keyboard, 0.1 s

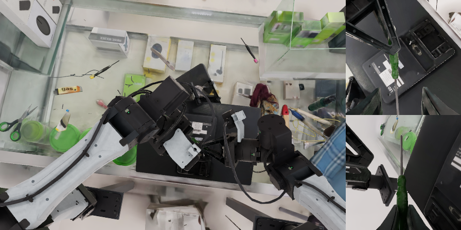R 88 684 57, -90 42 11, 43 83 36, 11. L 28 650 76, 49 86 -12, -66 28 -70, 40. Camera 835, 0 98 21, 100 0 0

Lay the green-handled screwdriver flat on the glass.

R> a1 r1 w2 x11 L> a1 r1
